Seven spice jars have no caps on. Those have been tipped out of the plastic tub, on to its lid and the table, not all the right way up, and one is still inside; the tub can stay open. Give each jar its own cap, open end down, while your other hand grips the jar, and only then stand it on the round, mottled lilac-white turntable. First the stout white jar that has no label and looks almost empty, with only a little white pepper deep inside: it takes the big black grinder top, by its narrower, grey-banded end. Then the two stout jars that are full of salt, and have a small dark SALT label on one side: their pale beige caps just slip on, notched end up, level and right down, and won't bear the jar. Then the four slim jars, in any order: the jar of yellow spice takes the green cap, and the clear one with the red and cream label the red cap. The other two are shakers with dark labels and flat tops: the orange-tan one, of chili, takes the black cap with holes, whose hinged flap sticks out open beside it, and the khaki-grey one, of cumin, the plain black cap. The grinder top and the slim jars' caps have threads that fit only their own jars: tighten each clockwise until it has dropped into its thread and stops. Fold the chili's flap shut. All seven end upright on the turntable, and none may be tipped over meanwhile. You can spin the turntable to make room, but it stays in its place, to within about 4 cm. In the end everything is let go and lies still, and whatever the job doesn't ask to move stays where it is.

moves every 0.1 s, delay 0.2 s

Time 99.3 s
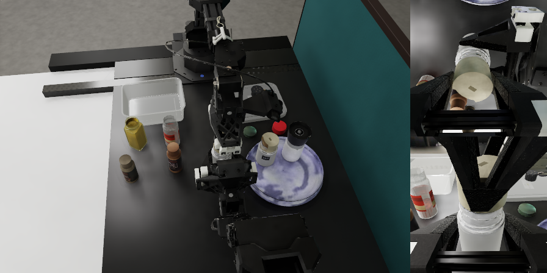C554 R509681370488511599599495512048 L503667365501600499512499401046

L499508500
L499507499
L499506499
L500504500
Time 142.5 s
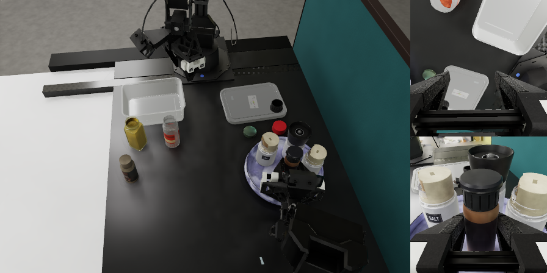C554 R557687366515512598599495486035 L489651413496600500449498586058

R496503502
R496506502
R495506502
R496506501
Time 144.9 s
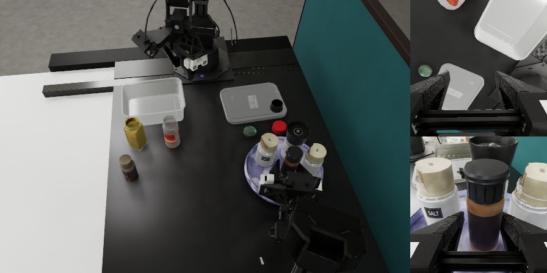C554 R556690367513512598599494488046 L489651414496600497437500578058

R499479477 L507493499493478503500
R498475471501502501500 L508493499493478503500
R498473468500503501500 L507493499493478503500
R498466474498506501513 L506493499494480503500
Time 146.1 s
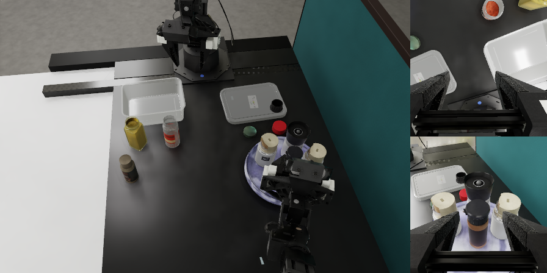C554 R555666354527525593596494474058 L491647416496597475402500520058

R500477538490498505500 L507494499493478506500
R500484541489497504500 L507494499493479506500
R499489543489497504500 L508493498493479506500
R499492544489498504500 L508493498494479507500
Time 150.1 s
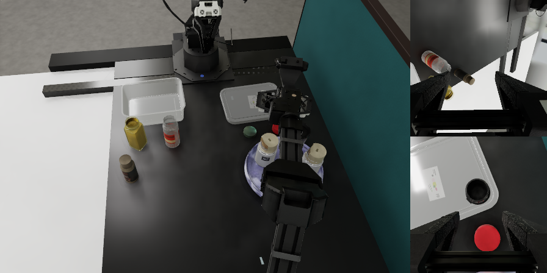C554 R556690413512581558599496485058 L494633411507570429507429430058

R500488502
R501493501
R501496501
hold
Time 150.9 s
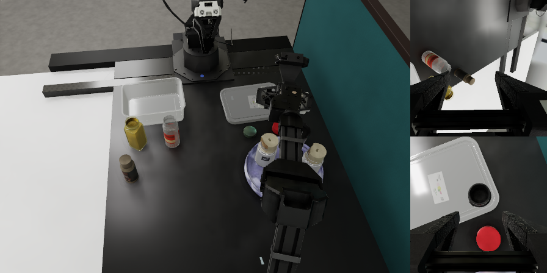C554 R556687414512579560599497485058 L494633411507570429507429430058

R501507505
R501516510
R502528514
R502535516
R502538516
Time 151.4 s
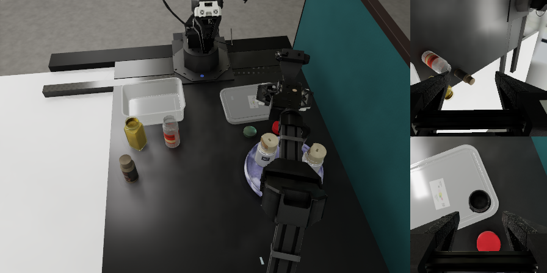C554 R557686417512578561599497484058 L494633411507570429507429430058

R501534514
R501531511
R500524507
R500520503
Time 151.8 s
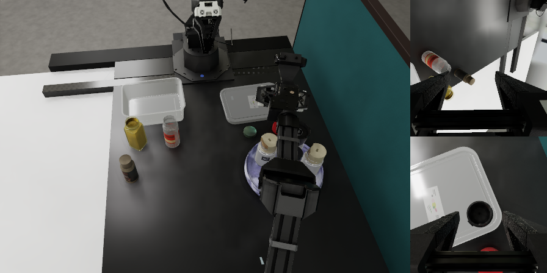C554 R558694423512578561599497484058 L494633411507570429507429430058

R499516500
R499514499
R499514499
R499514499
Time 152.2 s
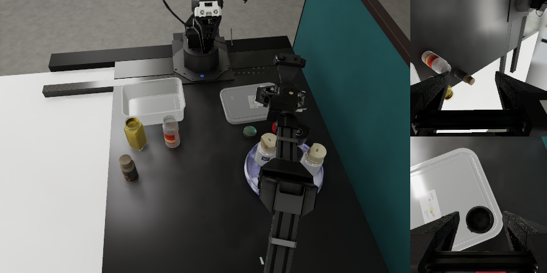C554 R558696424512578561599497484058 L494633411507570429507429430058

R499514499
R499511499
R499506499
R499502500
R499501500500500500460
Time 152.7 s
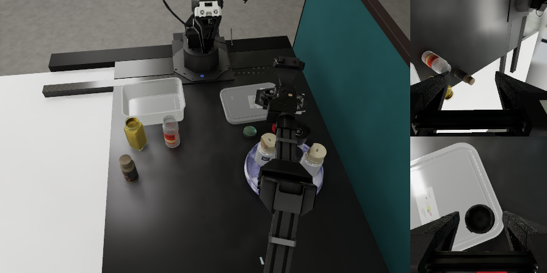C554 R558699424512579560599497484058 L494633411507570429507429430058

R499501500500500500460
R499501500500500500460
R500501500500500500466
R500501499500500500466
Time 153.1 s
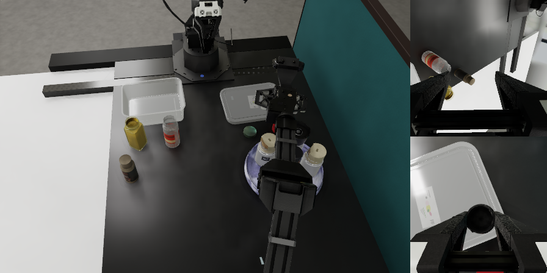C554 R558699424512579560599497484034 L494633411507570429507429430058

R500501499500500500466
hold
R500502499
R500496498
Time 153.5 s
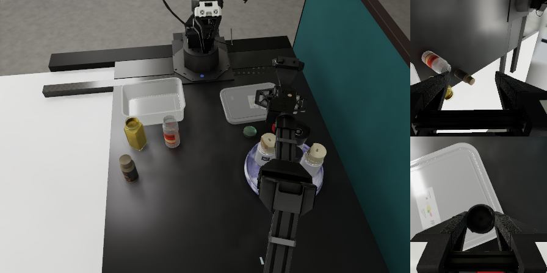C554 R558699424512579560599497484034 L494633411507570429507429430058

R499492497
R499476495
R498464492
R497449493
R496444493
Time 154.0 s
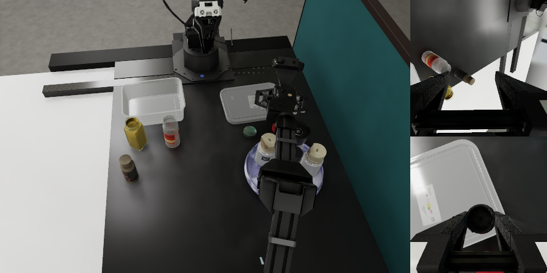C554 R557698423512580559599497485034 L494633411507570429507429430058

R495445494502499499490
R492445493503498499490
R490443492505497498490
R489442490506496497490
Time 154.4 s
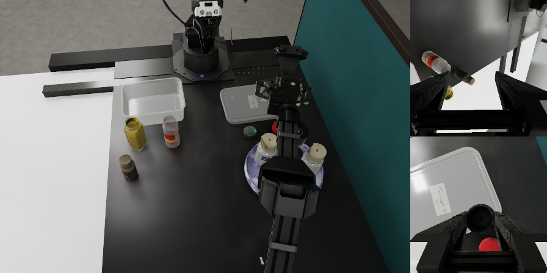C554 R556685420511581558599497485034 L494633411507570429507429430058

R492459492504497498490
R488466487505496497490
R485467482507494496490
R482461481509493495490
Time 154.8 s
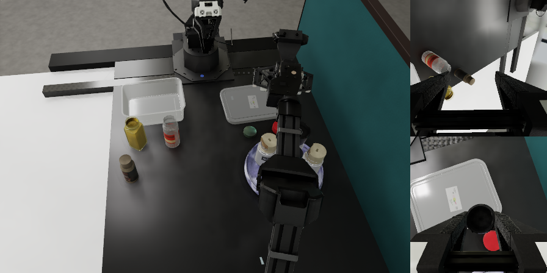C554 R552671417511578561599496488034 L494633411507570429507429430058

R478466478511491493490
R475473475514489491490
R472482472516488490490
R472488470517488489490
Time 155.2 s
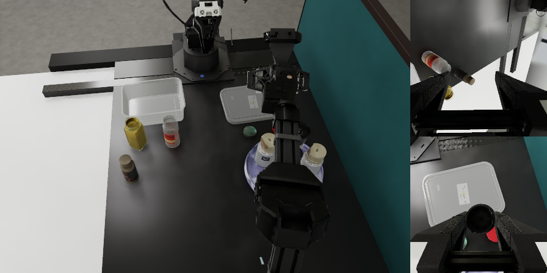C554 R547663412510573568599492494034 L494633411507570429507429430058

R472492470518488489490
R472494471518488488490
R473496471517489489490
R474498472517490489490
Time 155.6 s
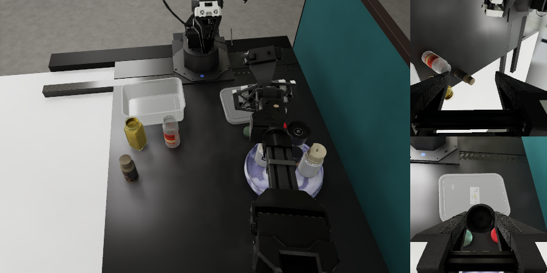C554 R536658401506554584597477508034 L494633411507570429507429430058

R474498472518490488490
R473499472518491489490
R473500471518492490490 L499500498
R474500471517492490490 L499501497
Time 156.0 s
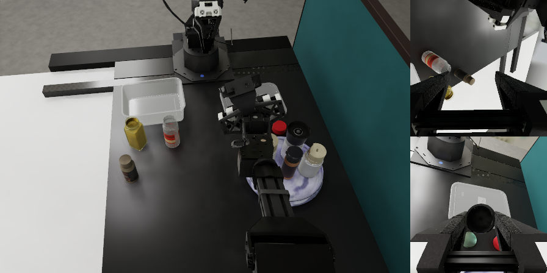C554 R526657392501535594591460514034 L494633411507570429507429430058

R474501471517493489490 L496504490
R474501471518493489490 L494506483500499501500
R474502471518493490490 L491510474500498502500
R473503471518493491490 L489511468500497502500
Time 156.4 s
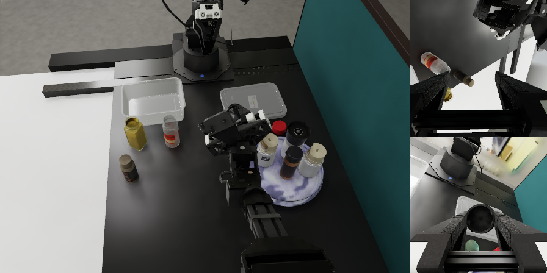C554 R516655382494513599583445512034 L494634408508570430508429430058

R477504474515494492490 L488511464499497502500
R480507478513495493490 L487510463
R487510486508497495490 L487509462498499501500
R493512491503499496490 L487508462
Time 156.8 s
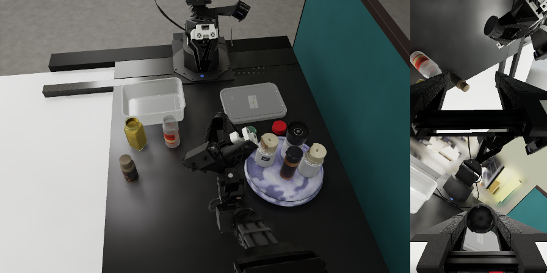C554 R507652373486491599575434505034 L491640397509572431514431429058

R498512496504503476490 L487508462
R500512499506507455490 L487507462498500501500
R501511500507508447490 L488506464
R501511500505507452490 L488505468498499501500
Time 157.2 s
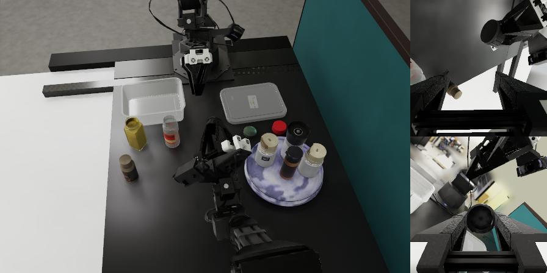C554 R504651370483484597559420497034 L487646384509573432516432429058

R501511501504506463490 L490501475
R502511501505507458490 L492498483
R502511501506509449490 L494495488
R502510501507509443490 L495493490
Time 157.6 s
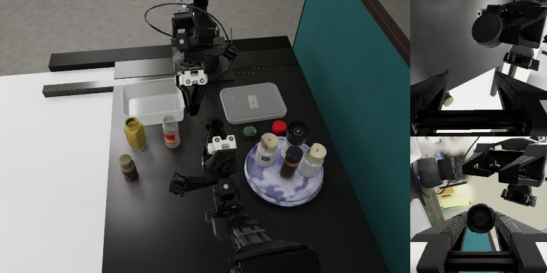C554 R504650370482485597503401485034 L484650374510573433518432429058

R502510501507510443490 L494493491
R501510500508509442490 L494493492497500500500
R501510500508509442490 L494493493
R501510500508509442490 L495492492
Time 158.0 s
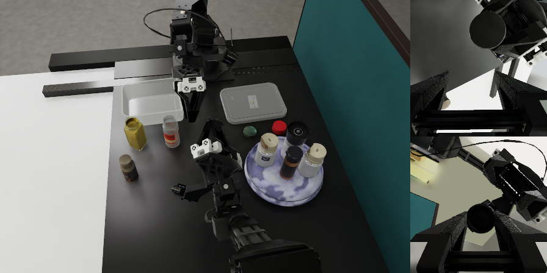C554 R503649369482486597435427478034 L484652371510573433518432429058

R502511501507510443490 L495493492
R501511501504506464490 L495492494
R502511501500503485490 L495492494
R502511501498501496490 L495492493
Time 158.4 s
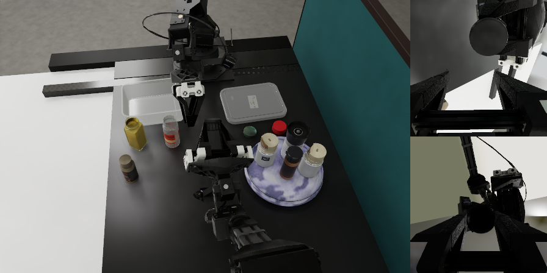C554 R502649369483486598402490482034 L483653368510573433518432429058

R502511501497501498490 L494492492497500501500
R502511501497501498490 L494491492497500501500
R502511501497501498490 L494490495497500501500
R501509500 L496490497
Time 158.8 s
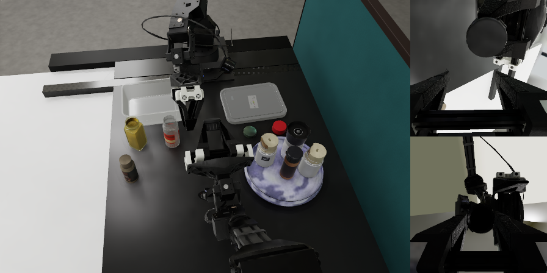C554 R502649369483486598402497483034 L482654366510573433518432429058

R501506500 L497489498497501500500
R501504500 L496489499
R501502500 L496488499497501500500
L497489499
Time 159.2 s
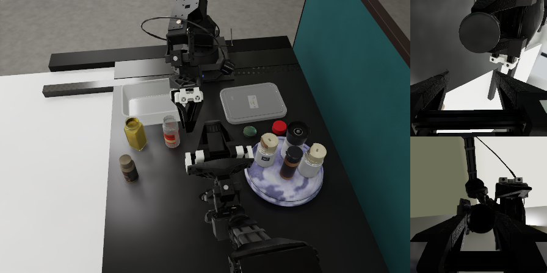C554 R502652369484489598401498483034 L482654365510573433519432429058

L497490500
L499492500
L499494500
L499497500
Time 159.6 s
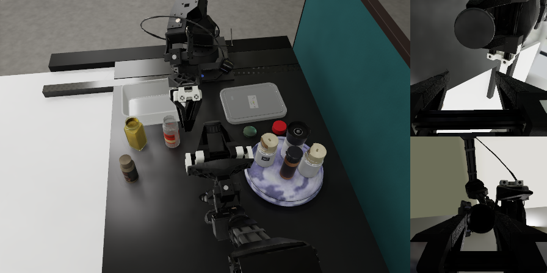C554 R502652369484489598401498483034 L481652365510572432518431430058

hold
hold
hold
hold
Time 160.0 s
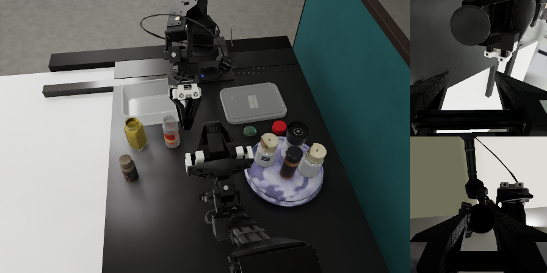C554 R502652369484489598401498483034 L481651365510572431518430431058

L502501500
L503501500
L508503501
L513504502
L521506503
L525508506
L526509507
L526510507
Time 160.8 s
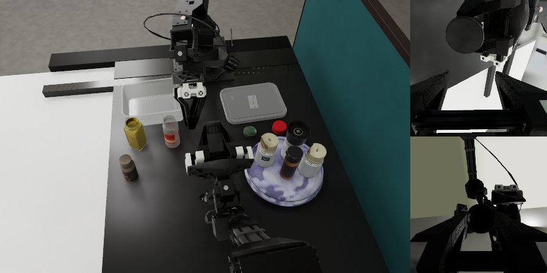C554 R502652369484489598401498483034 L485651365509571430517429431058

L523510505
L520511504
L514510504
L510510504
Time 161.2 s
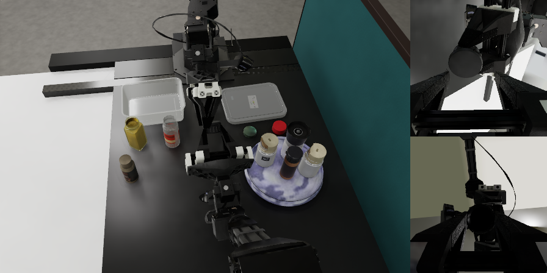C554 R502652369484489598401498483034 L493651366510570430517429432058

L506509503
L504508503
L503509503
L503509503
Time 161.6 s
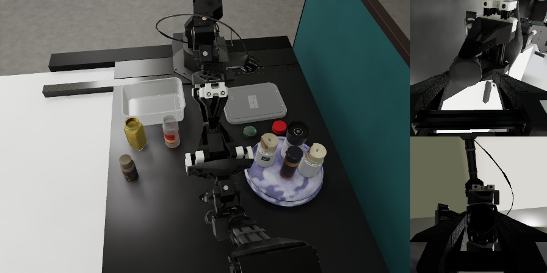C554 R502652369484489598401498483034 L495652366510570429518429432058

L503509503
L503509503
L502507502
L501505501
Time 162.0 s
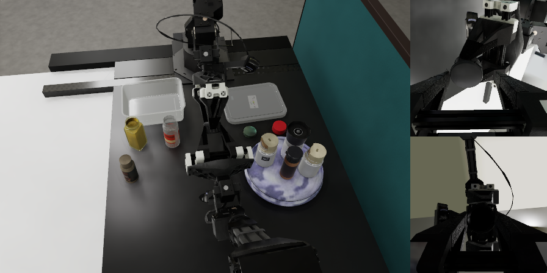C554 R502652369484489598401498483034 L496652366510570430518429432058

L500504501500500500460
L500502500500500500460
L501502500500500500460
L501500499500500500466
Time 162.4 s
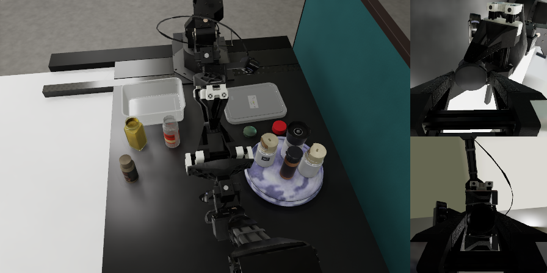C554 R502652369484489598401498483034 L496654367510571430518430431040

L500500499500500500466
L500500499500500500466
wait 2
R500500498501500500525
R501500496501500500525
R502502487501500500521
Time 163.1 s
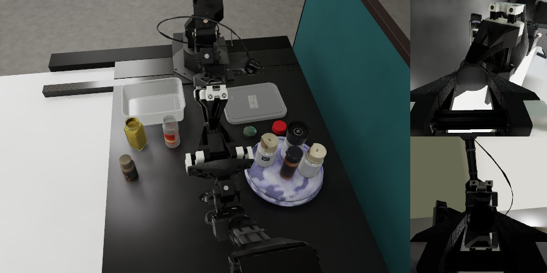C554 R502652369484489598401498483035 L496654367510571430518430431035

R504504479500500500505 L500498500
R505505469 L500498500
R506505463 L500498500
R506506466 L500498500
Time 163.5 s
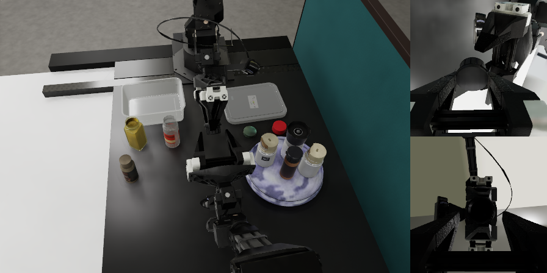C554 R503652364484488598401498483058 L496655367510571431518430431035

R505506471 L500497500
R503506480 L500497500
R502505488 L500497500
R501505494495496523500 L500498500
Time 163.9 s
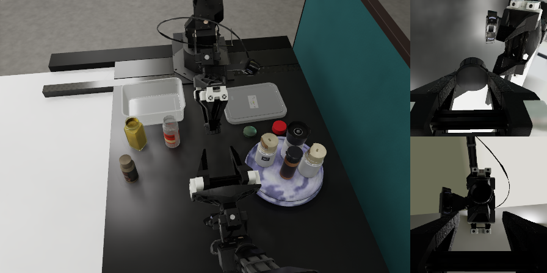C554 R505653354484488598401498483058 L496655367510572431518430431035

R500505497491493546500 L500498500
R501504499489492558500 L500498500
R501505499488491561500 L500498500
R500505499488491561500
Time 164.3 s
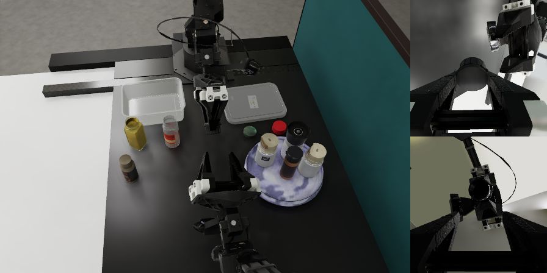C554 R506653351483487598410462479058 L496654367510571431518430431035

R500504499488491561500
R500505499488491562500
R500505499488491562500
R500506499488491562500
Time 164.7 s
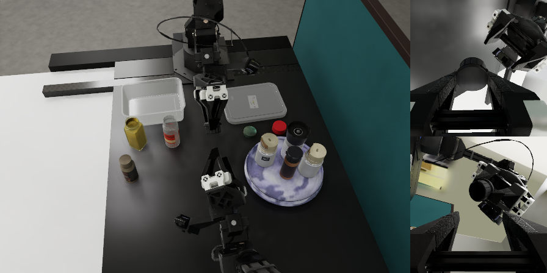C554 R507654351483486598467407481058 L496654367510571431518430431035

R500506499488491562500
R496507499491493541500
R492509499494495519500
R483514499493494512500 L496502500501500502490
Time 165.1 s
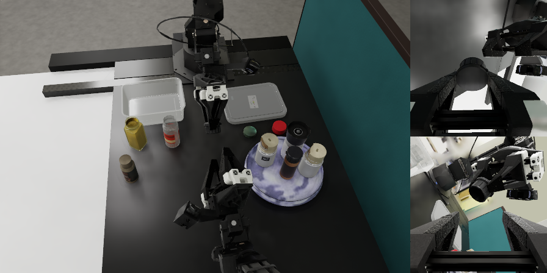C554 R508655352483486597542410494058 L496654367510571430518430431035

R476518499492491514500 L491503499503499503490
R469521499490489516500 L480505498507499506490
R466521499489489517500 L470510496511499509490
R463520500489489517500 L461513496514498511490
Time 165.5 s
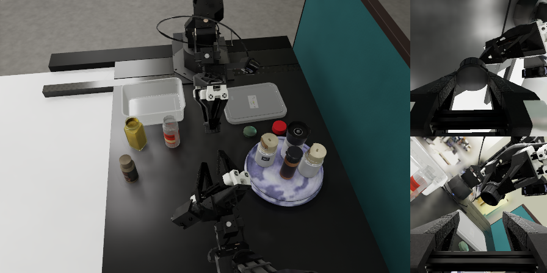C554 R502659351478489597559419504058 L495654367509573432521432430035

R463520500488489517500 L457514496515497511490
R464520500488489518500 L455515496516496510490
R464520501487490517500 L455515496517496509490
R463520500487490516500 L456514496517495507490
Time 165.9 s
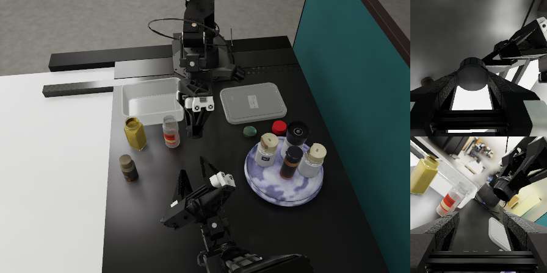C554 R490665350467495594572435522058 L483656365501583444531447421035

R462520499487490516500 L456513497517494506490
R462520499486491516500 L456513498517494505490
R462521499485492516500 L456514498518494504490
R461521499485492516500 L457514498518493502490
